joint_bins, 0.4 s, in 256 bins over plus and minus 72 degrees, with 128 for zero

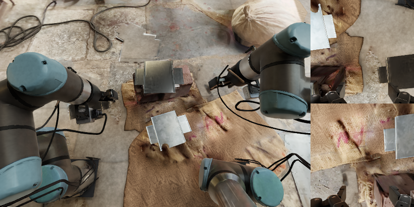R joints 80 -116 126 -109 -82 -20, 366 -264 259, 19 10 -98, -19 98 6, 78. L joints 26 -126 128 -100 -78 -72, 290 208 274, 24 -2 -97, -16 98 -6, 77. Camera 75 -1 780, 38 1 -93, 1 -100 -1

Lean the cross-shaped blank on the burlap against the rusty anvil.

148 141 133 117 127 142 226 124 155 128 102 119 118 226
